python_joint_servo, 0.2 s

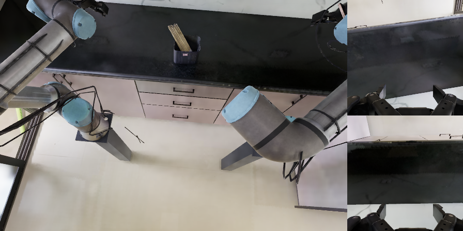R joints 44 -126 110 -96 -70 -40, 379 -516 426, 48 0 -88, 2 100 1, 88. L joints 59 -118 116 -107 -76 -20, 422 427 357, 41 4 -91, 13 99 10, 88. Camera -304 28 1054, 36 1 -93, 9 -100 2
right.servo_j([0.775, -2.196, 1.925, -1.670, -1.221, -0.703])
right.gripper.move(0.088)
left.servo_j([1.029, -2.062, 2.022, -1.876, -1.322, -0.342])
left.gripper.move(0.088)

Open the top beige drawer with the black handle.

left.servo_j([0.794, -1.906, 2.098, -1.979, -1.220, -0.394])
